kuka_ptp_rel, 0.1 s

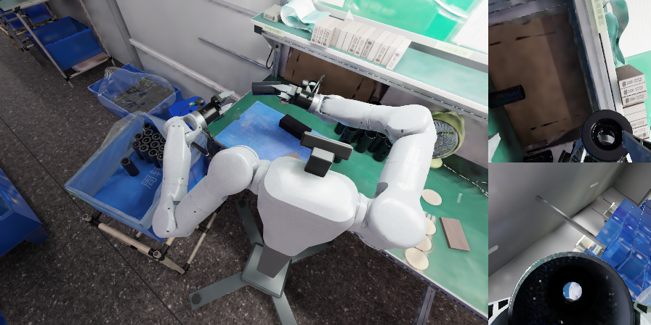R joints -167 84 139 -71 160 11 61, 424 229 293, -15 97 19, 52 24 -82, 52. L joints 132 -62 -149 -123 -140 49 9, 336 371 258, 92 -40 3, -13 -23 96, 75. Camera -295 42 860, 51 23 -83, 40 -92 0

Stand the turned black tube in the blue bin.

R: PTP_REL {A1 0.01, A2 0.02, A3 -0.03, A4 0.00, A5 0.05, A6 0.00, A7 0.01}
R: GRIP(33.8)
L: PTP_REL {A1 0.49, A2 1.79, A3 1.73, A4 0.41, A5 1.07, A6 -0.05, A7 -5.12}
L: GRIP(75.9)
